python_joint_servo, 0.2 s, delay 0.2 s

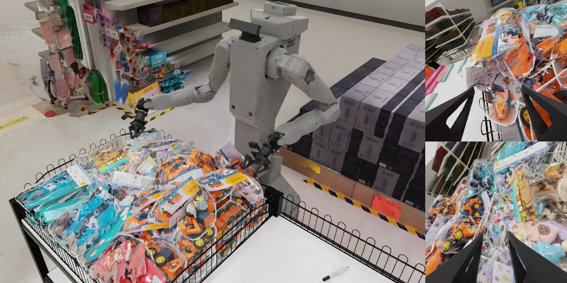R joints 12 -28 -22 96 -53 -54 23, 535 -457 295, 75 45 -48, 7 -78 -63, 44. L joints -45 14 -1 -134 -7 20 -3, 358 236 315, 93 -2 -36, -14 -95 -30, 89. Camera 1569 1067 1482, -62 -55 -56, -67 75 0
right.servo_j([0.203, -0.487, -0.389, 1.680, -0.918, -0.937, 0.408])
right.gripper.move(0.044)
left.servo_j([-0.791, 0.247, -0.017, -2.331, -0.117, 0.355, -0.058])
left.gripper.move(0.089)

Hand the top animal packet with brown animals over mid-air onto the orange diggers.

right.servo_j([0.187, -0.610, -0.352, 1.565, -1.117, -0.945, 0.393])
right.gripper.move(0.040)
